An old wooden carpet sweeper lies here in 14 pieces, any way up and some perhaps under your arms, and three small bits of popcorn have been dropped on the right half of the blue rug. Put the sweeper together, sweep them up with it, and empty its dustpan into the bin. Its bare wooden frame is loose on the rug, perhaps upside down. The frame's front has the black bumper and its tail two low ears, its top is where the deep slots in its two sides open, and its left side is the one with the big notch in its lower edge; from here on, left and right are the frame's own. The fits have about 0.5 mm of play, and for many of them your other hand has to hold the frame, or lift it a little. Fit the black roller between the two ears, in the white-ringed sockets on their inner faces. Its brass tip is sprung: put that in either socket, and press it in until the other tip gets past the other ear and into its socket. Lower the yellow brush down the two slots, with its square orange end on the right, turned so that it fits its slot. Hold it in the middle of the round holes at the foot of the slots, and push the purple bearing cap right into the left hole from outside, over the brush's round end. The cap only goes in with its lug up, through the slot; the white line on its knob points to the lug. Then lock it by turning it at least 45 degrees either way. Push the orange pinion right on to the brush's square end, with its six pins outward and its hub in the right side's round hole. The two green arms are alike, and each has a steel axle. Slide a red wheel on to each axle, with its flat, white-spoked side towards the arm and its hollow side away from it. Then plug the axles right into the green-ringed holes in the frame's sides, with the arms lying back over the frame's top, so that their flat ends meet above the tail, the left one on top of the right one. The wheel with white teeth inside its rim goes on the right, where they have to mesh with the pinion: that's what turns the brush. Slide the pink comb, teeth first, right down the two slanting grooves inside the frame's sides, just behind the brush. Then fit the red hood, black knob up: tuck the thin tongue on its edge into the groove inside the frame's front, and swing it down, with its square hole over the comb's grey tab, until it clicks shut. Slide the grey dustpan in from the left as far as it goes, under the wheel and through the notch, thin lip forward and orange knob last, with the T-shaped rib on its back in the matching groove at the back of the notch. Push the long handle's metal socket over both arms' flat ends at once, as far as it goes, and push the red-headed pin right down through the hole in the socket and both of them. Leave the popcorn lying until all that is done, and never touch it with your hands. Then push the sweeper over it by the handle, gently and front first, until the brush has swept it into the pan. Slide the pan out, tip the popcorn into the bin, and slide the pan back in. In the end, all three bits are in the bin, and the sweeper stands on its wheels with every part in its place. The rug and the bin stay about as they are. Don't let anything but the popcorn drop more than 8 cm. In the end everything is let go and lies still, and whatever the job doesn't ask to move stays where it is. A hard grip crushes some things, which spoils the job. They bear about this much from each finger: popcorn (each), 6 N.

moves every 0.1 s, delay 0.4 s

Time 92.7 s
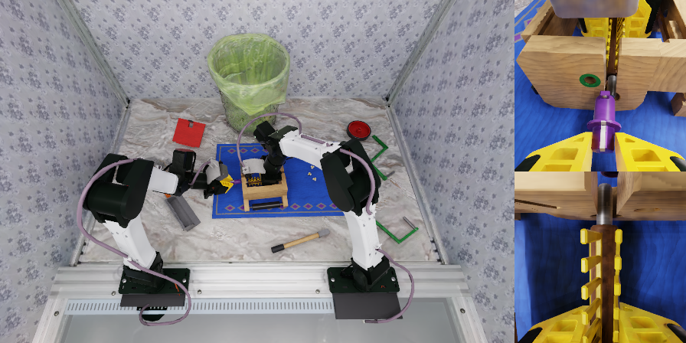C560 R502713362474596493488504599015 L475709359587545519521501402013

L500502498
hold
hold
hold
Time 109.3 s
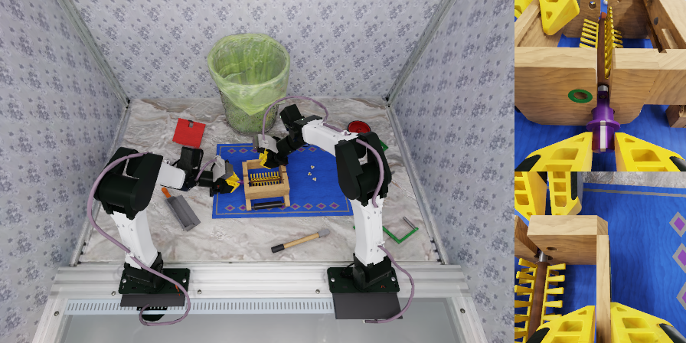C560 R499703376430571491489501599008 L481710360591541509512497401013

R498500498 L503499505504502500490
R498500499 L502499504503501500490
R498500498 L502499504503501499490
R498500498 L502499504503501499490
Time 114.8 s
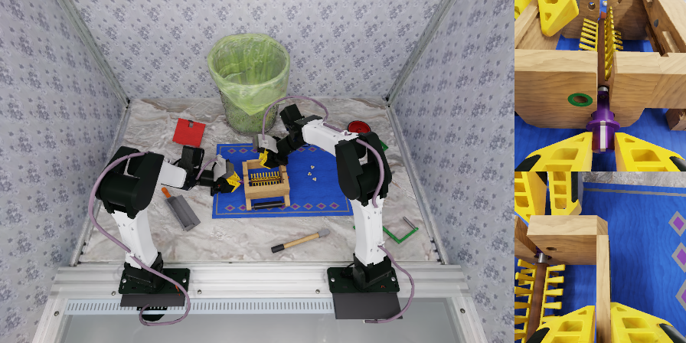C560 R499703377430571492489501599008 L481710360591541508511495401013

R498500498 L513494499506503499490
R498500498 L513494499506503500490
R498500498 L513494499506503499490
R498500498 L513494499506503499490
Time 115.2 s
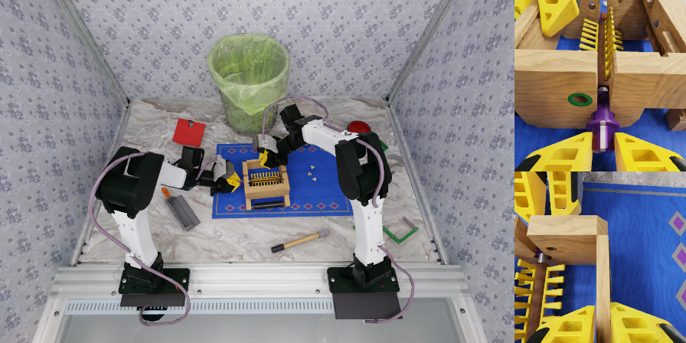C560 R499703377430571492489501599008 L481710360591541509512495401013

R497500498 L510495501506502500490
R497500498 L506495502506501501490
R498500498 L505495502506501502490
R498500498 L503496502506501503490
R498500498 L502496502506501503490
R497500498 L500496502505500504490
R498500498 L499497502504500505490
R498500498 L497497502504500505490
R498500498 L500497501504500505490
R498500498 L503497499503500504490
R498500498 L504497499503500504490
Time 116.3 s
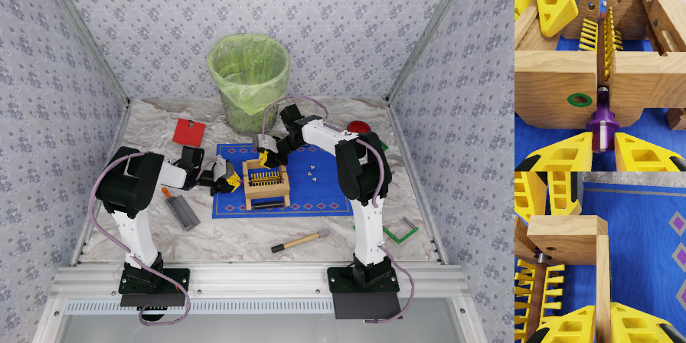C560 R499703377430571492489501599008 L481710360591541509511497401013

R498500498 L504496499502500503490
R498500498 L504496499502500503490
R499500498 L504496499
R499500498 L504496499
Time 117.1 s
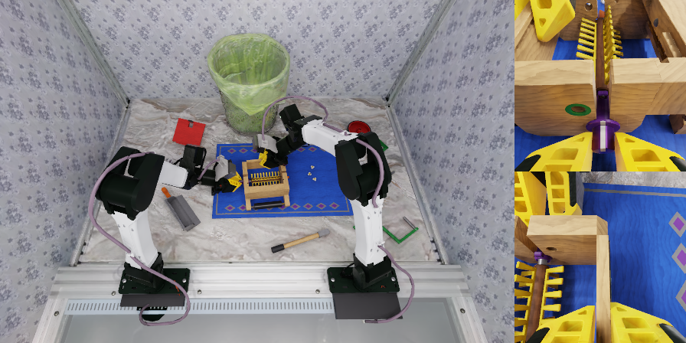C560 R499703376430571492489501599008 L483709360590543509510500400013

R499500498 L505495499
R499500498 L505495499
R499500498 L505495499
R499500498 L505495499
R498500498 L505495499
L505495499
R499500498 L505495499
R499500498 L505495499
R499500498 L505495499
R499500498 L505495499
R499500498 L505495499
R499500498 L505495499
R500498500 L503494500495500500490
R502496501500501501493 L501493501488499498490
R503494502 L501491501481499496490
R504493503 L502491501477499494490
R504491503 L502489500475500493490
R504490503 L502488501474500492490
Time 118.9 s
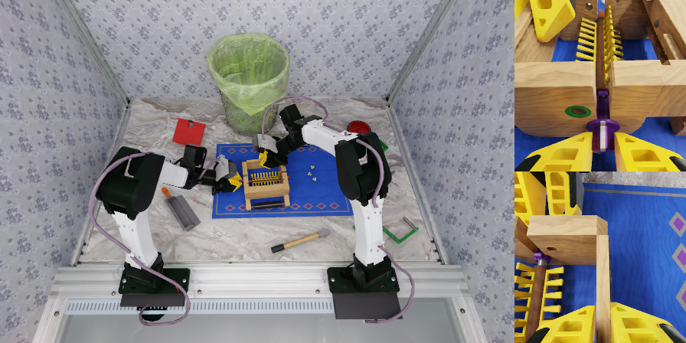C560 R499703376430571492489501599008 L483709360590543508510498401013

R504488503 L502487501474500493490
R504487504 L502486500474501493490
R504486503 L502484500474501493490
R504485503 L502484499473501492490
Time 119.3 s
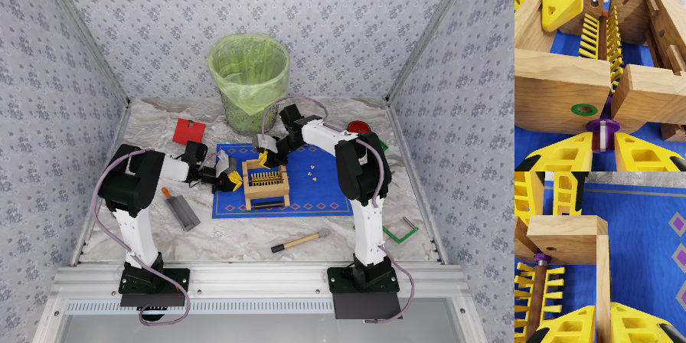C560 R499703377430571492490501599008 L483709360590543501512478403013

R504484501 L501483498473500492490
R504483501 L501482497471500492490
R503482500 L501481497470499492490
R503482500 L501481497469499491490
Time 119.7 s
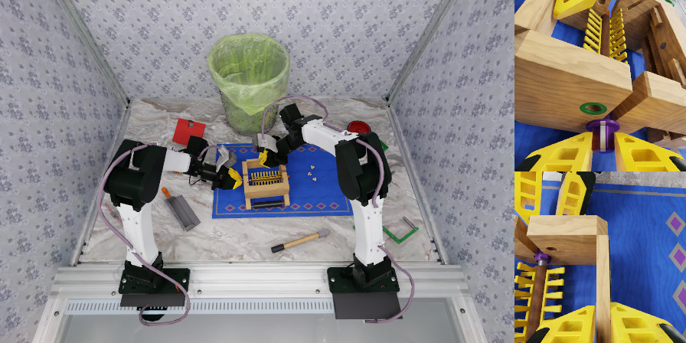C560 R499703377430571492490501599008 L483709361591541492512456411013

R503482500500500502493 L501480496468499491490
R504481499 L501480495467498491490
R503480499 L501479495467498491490
R503479499 L501478495467497491490
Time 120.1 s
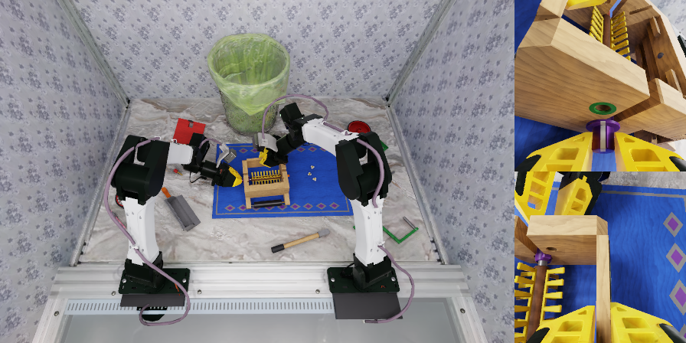C560 R499702378430571493490500599008 L483709361591537483511438422013

R503480499 L501478496472497492490
R503480499 L501479495479496492490
R503481499 L501480496484496493490
R503481500 L501481496486495493490
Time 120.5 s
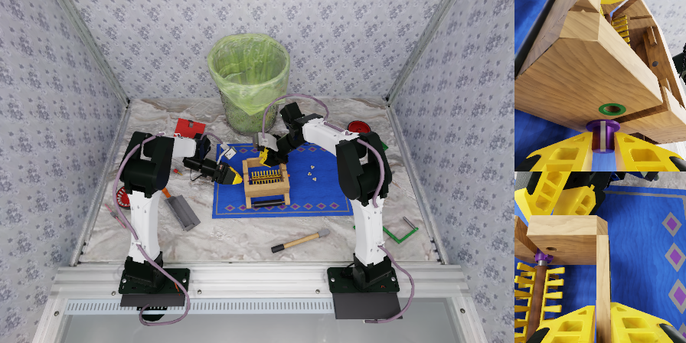C560 R500702378430572493490500600008 L483708361592531475509423437013

R503482501 L501481498488496493490
R503483501 L501482498489496493490
R502486502502500503493 L500485499490496494490
R502491502502501503493 L500489500493497495490
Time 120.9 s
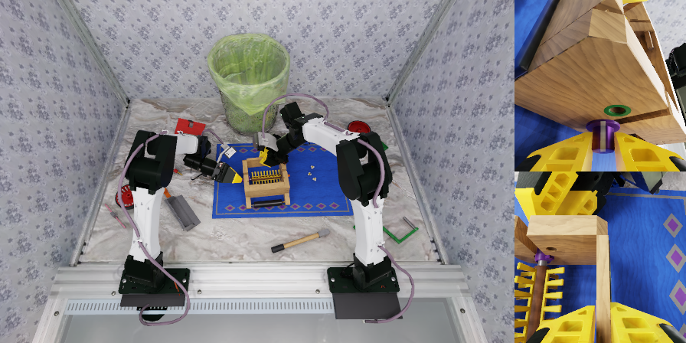C560 R500701377430571492490501599008 L483707361592527472508416446013

R501495503 L500493501496498497490
R501498503 L500496501498498498490
R502500502 L499498501
R501501502
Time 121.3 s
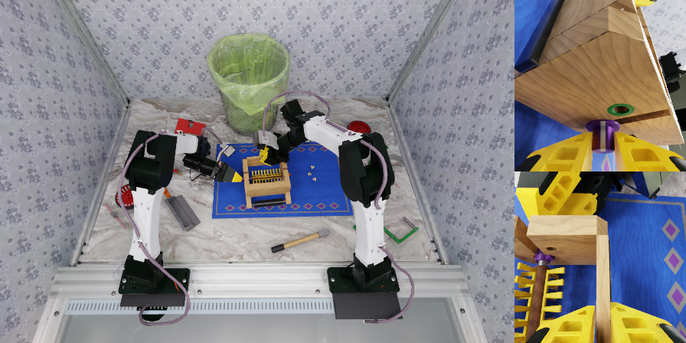C560 R500698377430571492489501599008 L483704360593522472506412453013

R501502502
R501502501
R500502501
R500502501
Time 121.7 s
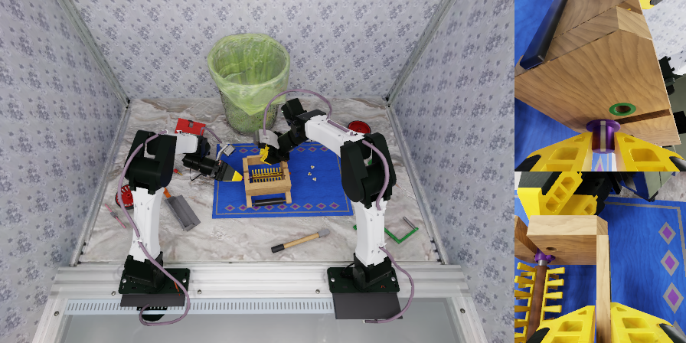C560 R500696377430571493489500599008 L484703360594519472505411455013

R500500502
R500500502
R500499503
R500499502
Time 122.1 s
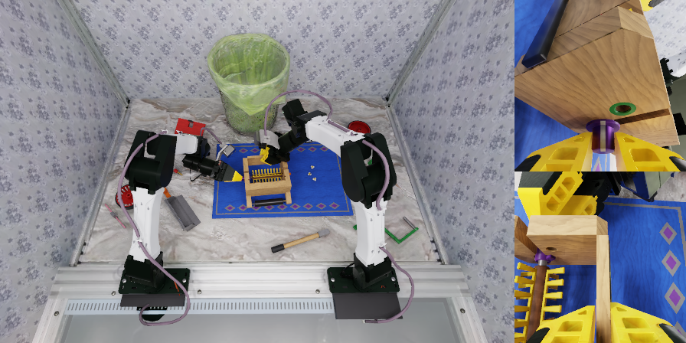C560 R500697376429570492490500599008 L484703360594518473505410456013

hold
hold
hold
hold
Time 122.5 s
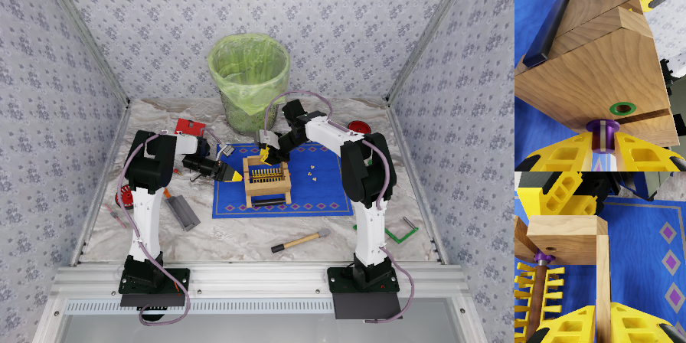C560 R500697377429570493490500600008 L483703360595518473505410457013

hold
hold
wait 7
R496504499500499499493
R490507497500498499493
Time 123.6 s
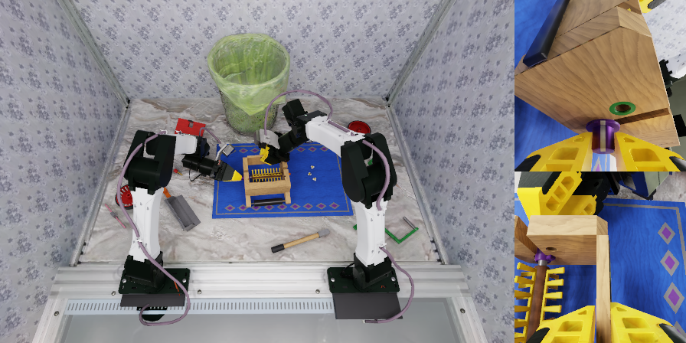C560 R500697377429570493491500600008 L483703360595518474505410456013

R488510497
R485513496
R483516496499498499493 L501501499500501500514
R481519495498498499493 L502500499499501500512
R480522495498497500493 L497499499498501501510
R481526495498497499493 L492496500496500501500
R482526496498497499524 L483492501496500501500
R485527495498497498524 L477489501496500502500
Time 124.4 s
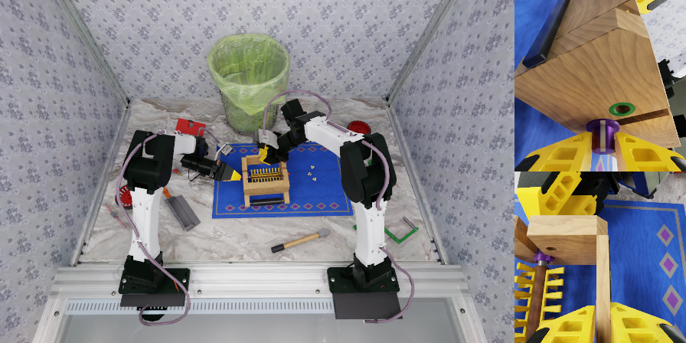C560 R498696377428570494491500600008 L482703361595519474505411454019

R498526497498497496518 L481487496500502504500
R516527505499499492500 L484490489503502507500
R532520509500500490500 L489490485508503510500
R543511510501501489500 L493487484514505513500
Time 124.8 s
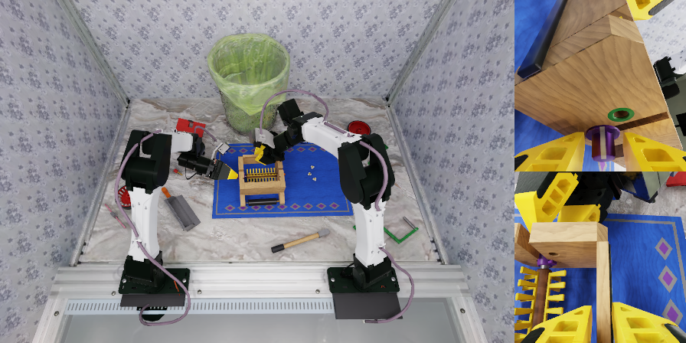C560 R494694376425566493491500600021 L480701362595520475504414449024

R540515506500500488500 L495492492512504511500
R540509502501500488500 L497499497512503512500
R539502500502500488500 L500505496513503514500
R537504499502508489500 L503505497516503516500
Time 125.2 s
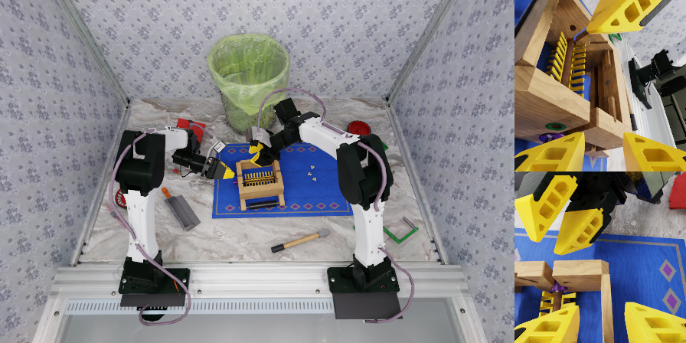C560 R492691376422562491490501599030 L477695359594524475505419442024

R535509501503515489500 L505499502520503516500
R531521499502521489500 L507500511522502516505
R528530505501525488500 L508505515521501516505
R528534512502529487505 L510509520520500516500
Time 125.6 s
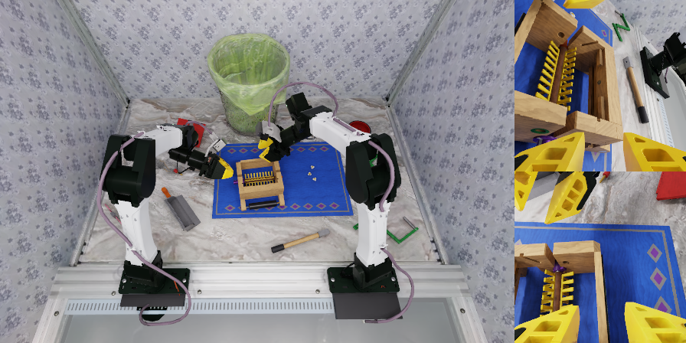C560 R500687378422562494493502600030 L477690357591535477507432427024

R527533517504530487505 L512511523521499516500
R528530519505532487500 L515510529522499516500
R530527522506533487500 L518508535525499515500
R532527524506535487500 L520506543526498515500
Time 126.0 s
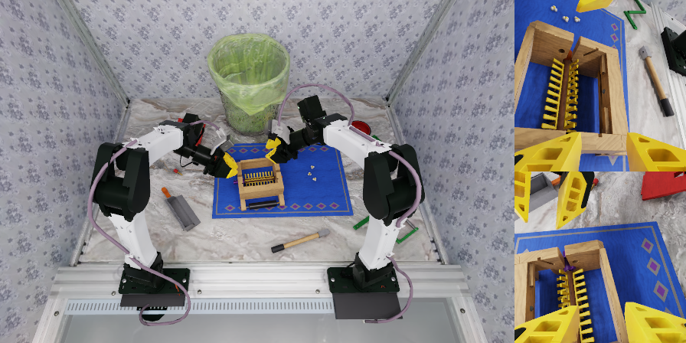C560 R505682373420560505509504599031 L481686359586548483508454412028

R533527523506535487500 L522504549527497514500
R535527523506535487505 L519510544522496512500
R538527523506536487505 L514520537515495510500
R540526523506537487500 L509532528507494508500
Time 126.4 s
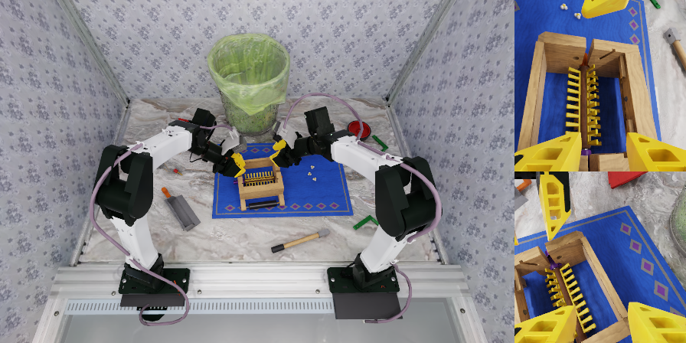C560 R510683374424560525535505594035 L487688363579561490508474404028

R542525522505537486500 L506536524503494507500
R545524522505538486500 L503529520501494505500
R547523522506538486500 L501523517500494505500
R550524520506539486505 L499519515500494504500
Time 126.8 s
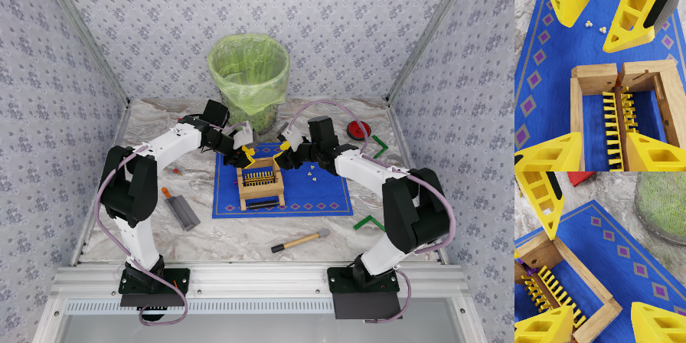C560 R514685375433560543558506581039 L494686370575567502506497400028

R552523519505539486505 L498519513499494504500
R555522519505539486500 L499519512498494504500
R557520518505539486500 L498520511498494505500
R560520517505540486500 L498518509498495504500
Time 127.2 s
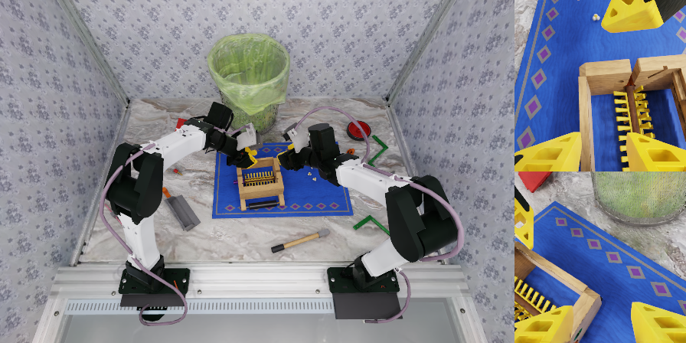C560 R520687377447560559577506563040 L496690373574568505506500400028

R563521515505540486500 L499511507499497503500
R565521513504541485500 L500503505
R568522512503541485500 L501498503
R570524511502541484500 L501496502
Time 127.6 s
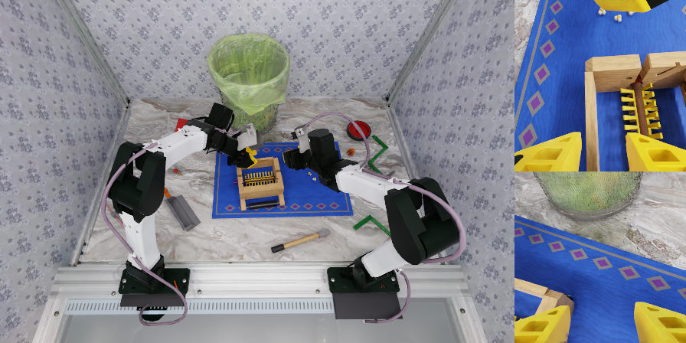C560 R528689380465560571592508539043 L496693374572569506509499400028

R571528509501541484500 L501496502
R573532507499541483500 L501497501
R576532506499542483500
R577528506499542483500
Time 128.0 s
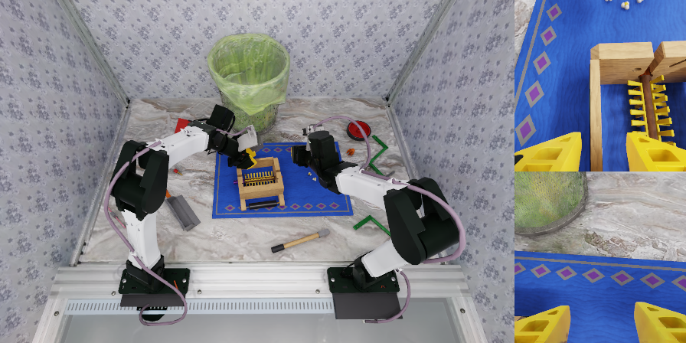C560 R537689383484558580599510512043 L495695375570571507512498401028

R576523506499541483500
R576519506500541483500
R576519503498540482500
R575523498496539481500
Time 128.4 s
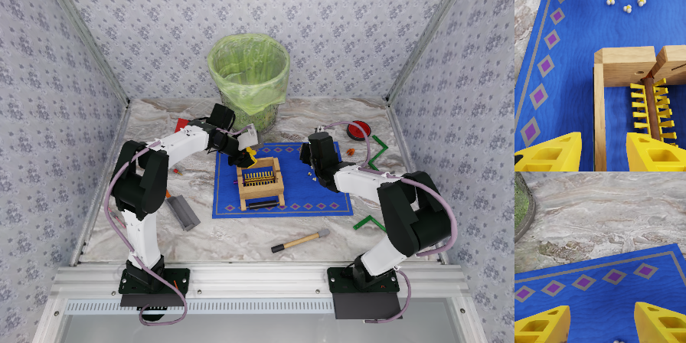C560 R548694386506559580598512484043 L495695376570571508512499401028

R572524494494536481500
R565523490492532481500
R558523489491527480500
R552523488491522480500
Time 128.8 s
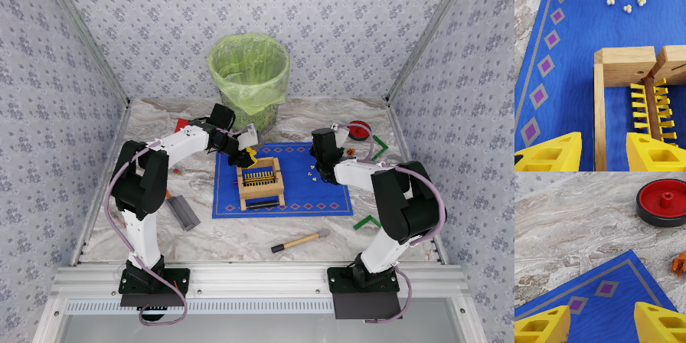C560 R561696391527557577588517456043 L495695376570571508512499401028

R548524487490519479500
R544523485489517479500
R540521487490515479500
R538520487490513479500
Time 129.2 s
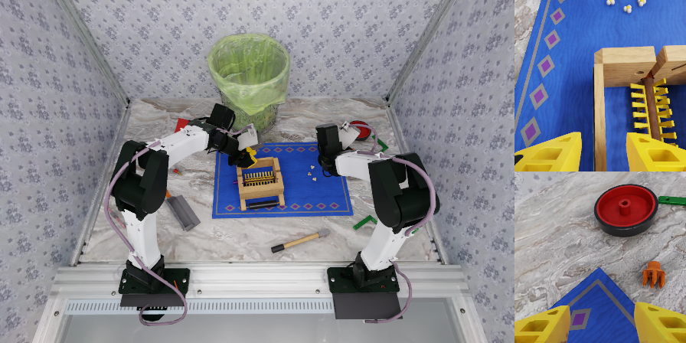C560 R570698394541558571577520439043 L495695376570571508512499401028

R538522487489512478500
R538522488490511479500
R536520489491510479500
R534515490492510479500
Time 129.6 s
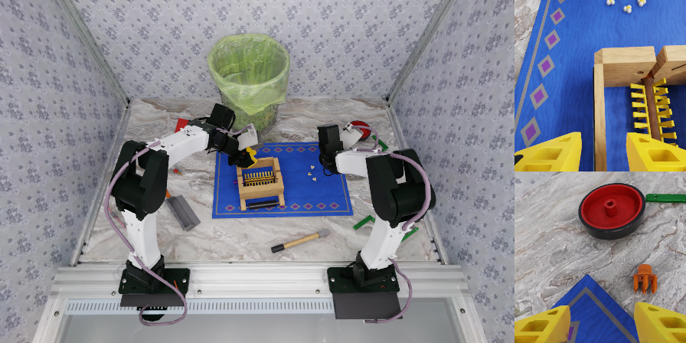C560 R573701394545558568573520434043 L495695376570571508512499401028

R533514489491510479500
R532514488491509479500
R532513487491509479500
R532513487491509479500
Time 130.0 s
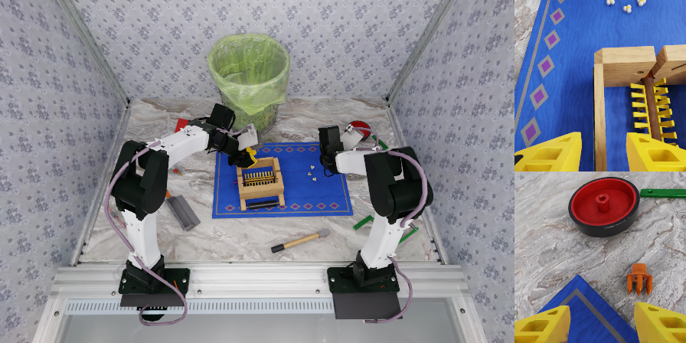C560 R575704394546559566572519433043 L495695376570571508511500401028

R532514486490509479500
R530512486491509480500
R526505488493508482500
R521497491496507484500
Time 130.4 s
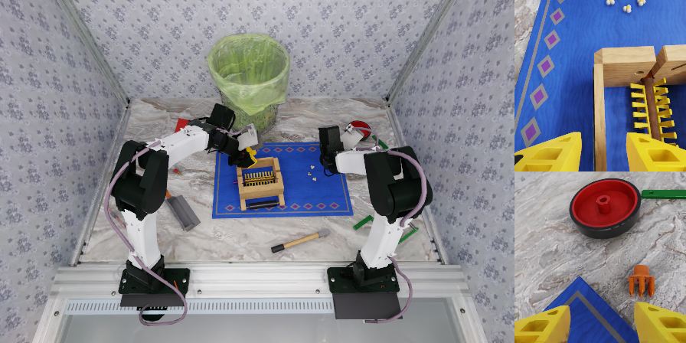C560 R576704395546559566572519433043 L495695376570571508511500401028

R517492493499507487500
R514492494500507490500
R511493495500506493500
R508495496500505495500
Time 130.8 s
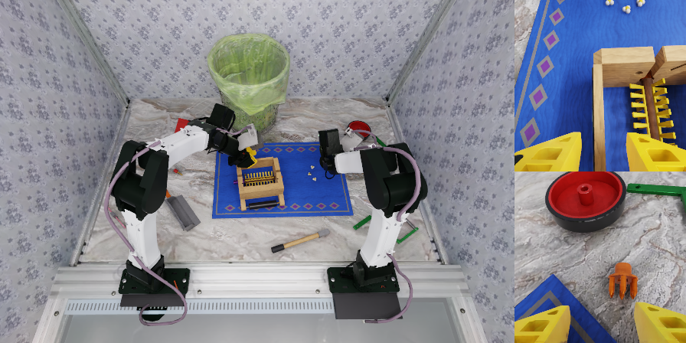C560 R579709393552559561572508431043 L495695376571571507511499401028

R506497497500503497500
R503500496
R501502497
R500503497
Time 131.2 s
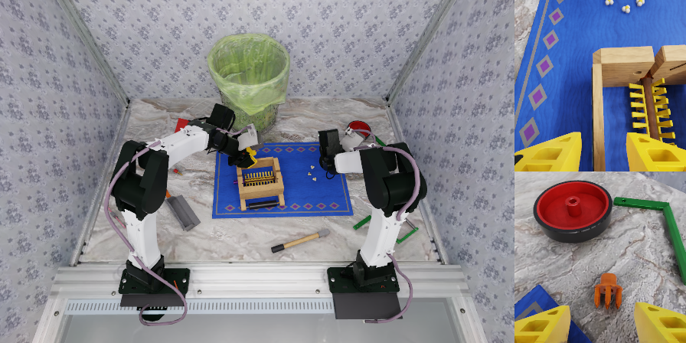C560 R582707392559555559570502428043 L495695376570571507511499401028

R500503498
R500502498
R499502499
R500502499
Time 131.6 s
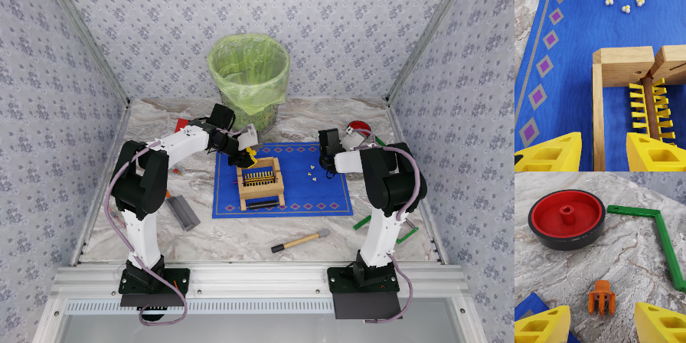C560 R583706392562553558568501427043 L495695376570571507511499401028

R499502499
R499502499
R500502499
R499502499
R499502499
R499502499
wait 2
R502508502498502502500 L502506501500498500500
R503512504498503503500 L504511503
R504515506497504504500 L506515504500497500500
R502508509499503504500 L506515504500496500500
R501502512501502503500 L506513503501497500500
R500500512502501502500 L506512502501497500500
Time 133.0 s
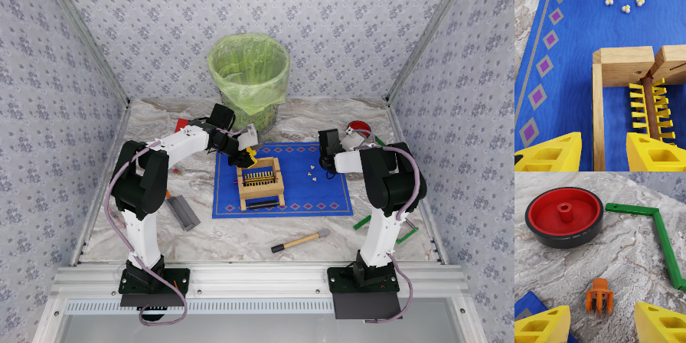C560 R584708391562554556567500426043 L495695376570571507511499401028

R501502511 L505514501
R501503510 L505517500
R501501512503500502500 L504516500
R500498513504500502500 L504515500
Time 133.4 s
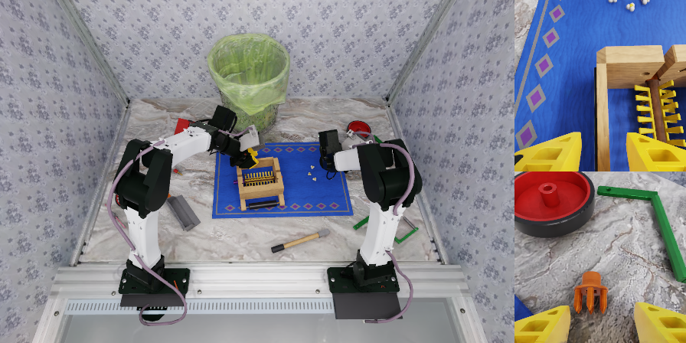C560 R585713391563558552565498424043 L497697377571570508512498401028

R499498513504500502500 L502512500501498501496
R498498512503499502500 L501510500
R498497511503499501500 L500509500
R497497511503499501500 L500509499
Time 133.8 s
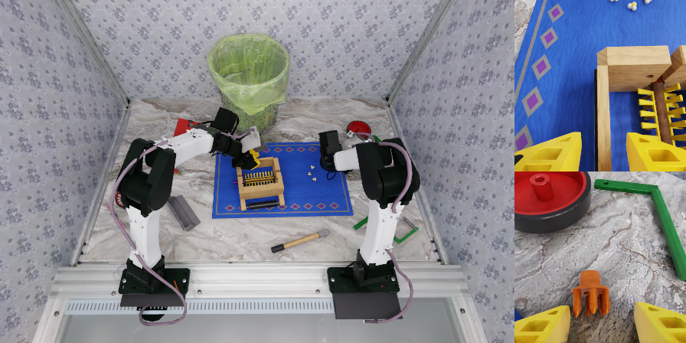C560 R586715391563558551564497423043 L498700377571570508512498401028

R498497510503499501500 L500509499
R498497509 L500509499
R498497506502499501489 L500507500501498502493
R498497505501499501489 L500504502501498501493
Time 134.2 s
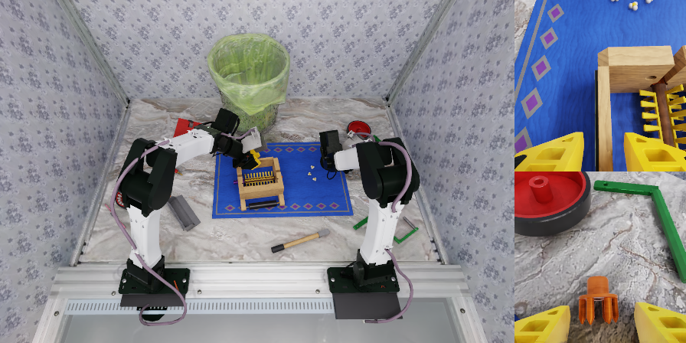C560 R587715392564558551564498423043 L499700377572569508512498401025

R499497503501499500494 L500502502
R500497502 L499501501
hold
hold
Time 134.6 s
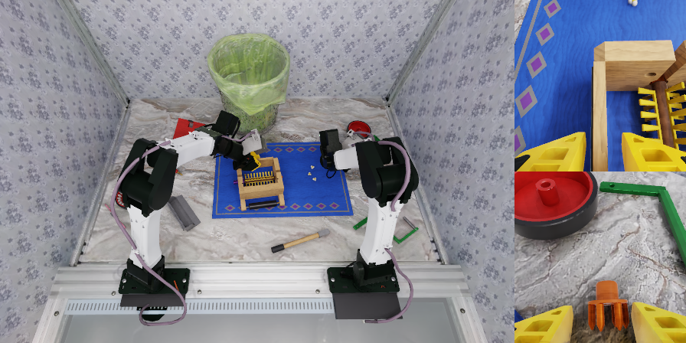C560 R586715394562558552564500423036 L499702377571570508513498401021

R501499500500500499467 L500499500500500500482
R501499500500501500467 L500499500500500500482
R501499499500501500477 L500499500500500500494
R501499499500501500477 L500499500500500500493
